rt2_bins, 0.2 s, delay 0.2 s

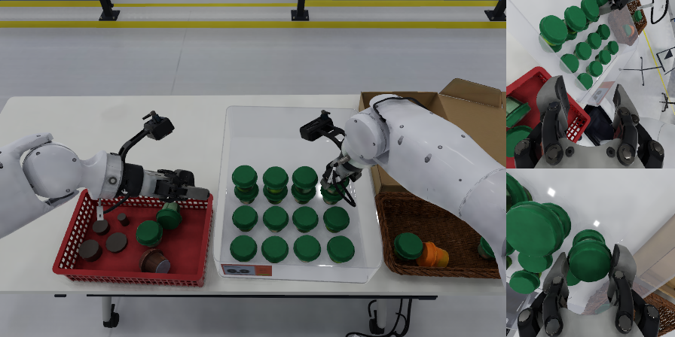R 608 -153 87, 22 14 -97, 56 -83 1, 60. L 509 137 196, 19 -82 -54, -59 -54 60, 65. Camera 153 18 773, 57 2 -82, 1 -100 -2

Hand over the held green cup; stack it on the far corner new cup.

0 127 127 135 128 129 128 94 129 132 123 152 129 117 115
